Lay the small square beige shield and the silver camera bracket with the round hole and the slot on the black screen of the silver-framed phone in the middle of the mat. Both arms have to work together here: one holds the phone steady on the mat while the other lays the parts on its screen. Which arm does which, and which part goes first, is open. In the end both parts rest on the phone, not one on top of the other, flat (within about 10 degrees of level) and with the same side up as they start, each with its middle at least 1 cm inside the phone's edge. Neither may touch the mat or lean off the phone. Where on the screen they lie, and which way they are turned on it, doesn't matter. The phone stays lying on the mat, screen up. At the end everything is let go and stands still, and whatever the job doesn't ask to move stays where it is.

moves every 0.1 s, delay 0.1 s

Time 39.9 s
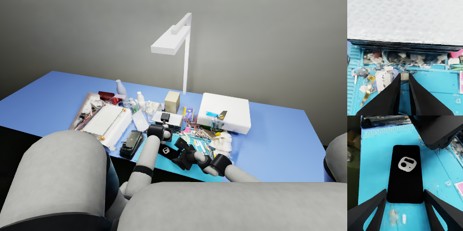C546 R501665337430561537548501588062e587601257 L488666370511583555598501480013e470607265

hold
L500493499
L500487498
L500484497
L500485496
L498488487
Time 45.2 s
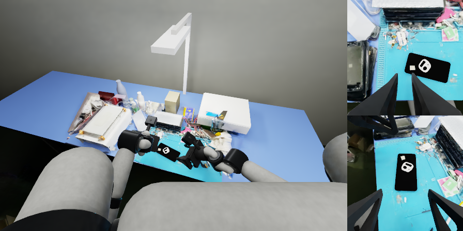C546 R509648333430561537548501588076e599593253 L475645345514584553597500474023e452607243

R505495498 L499492502
R504498499 L499494502e494496502
R502500500 L499495502e494496502
R502500500 L497495503
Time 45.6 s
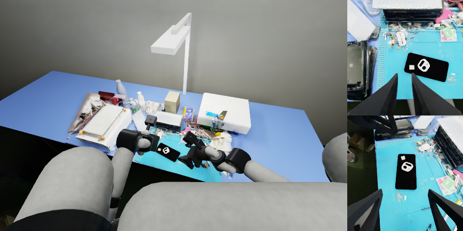C546 R509647332430561537548501588076e600593253 L475644344515584553596500473023e451607243

R502500500 L498495503
L498495503
L499497502
L499498502
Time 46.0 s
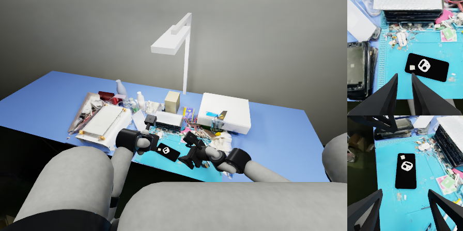C546 R510648332430561537548501588076e600593253 L475644345515583553596500474023e450607243

L499498501
L500498500
hold
hold
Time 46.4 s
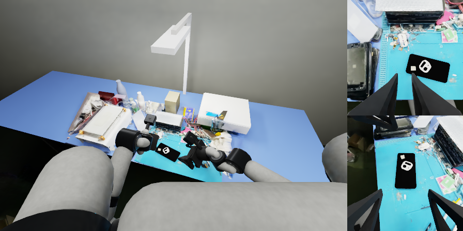C546 R510648332430561538548501588076e600593253 L474643345514583554597501474023e450606243

hold
hold
hold
hold
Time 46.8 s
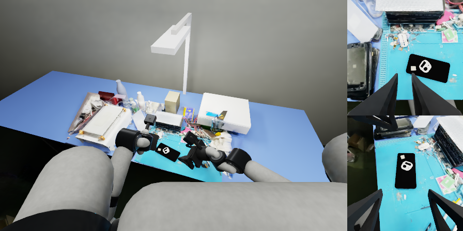C546 R510648332430561538548501588076e600593253 L474643345514583554597501474023e450606243

hold
hold
hold
hold
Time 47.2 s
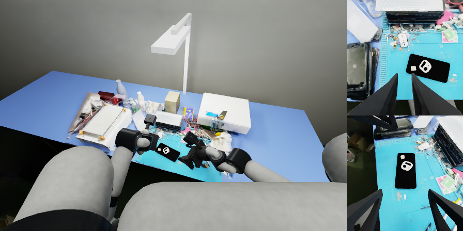C546 R510648332430561538548501588076e600593253 L474643345514583554597501474023e450606243

hold
hold
hold
